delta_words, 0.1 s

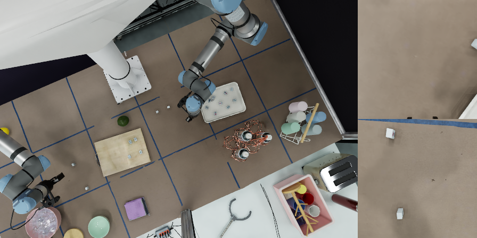R -744 1250 -241, -12 97 23, -87 0 -48, 88. L 103 1334 148, 10 99 -9, 65 0 76, 28. Camera 1396, 0 100 9, 100 0 0

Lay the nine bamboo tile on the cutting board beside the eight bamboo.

R right 0 tipaway 0 L right 85 down 2 away 51 tipaway 4 ccw 5 tipleft 5 open 1
